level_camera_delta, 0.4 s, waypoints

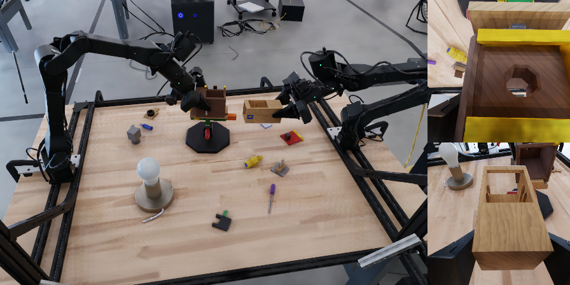R 187 564 742, -88 45 -11, -7 10 99, 53. L -19 566 791, 69 72 -2, 2 1 100, 66. Camera 726, 0 69 73, 100 0 0

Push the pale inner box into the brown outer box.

R476500533507507494459 L500500500500500500459
